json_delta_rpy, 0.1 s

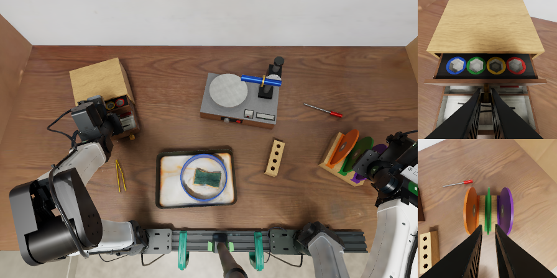R 224 -415 163, 51 -34 -79, -55 -84 1, 22. L 390 387 74, 68 24 -70, 34 -94 1, 16. Camera 64 35 786, 34 0 -94, 0 -100 0

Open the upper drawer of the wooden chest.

{"right": {"grip": 0.25}, "left": {"grip": 0.05}}
